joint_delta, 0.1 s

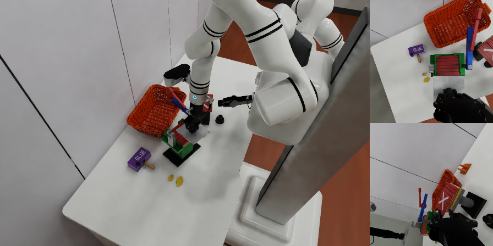R joints -49 109 -137 -81 -8 -48 66, 211 -93 151, 90 41 -16, 3 -42 -91, 26. L joints -138 -66 40 -115 19 -26 -18, 244 151 237, 3 6 -100, -38 -92 -7, 22. Camera 59 662 912, 25 -59 -77, -92 -39 0

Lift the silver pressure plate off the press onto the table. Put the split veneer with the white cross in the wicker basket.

R606586486740563322611499 L556466546420530650517487
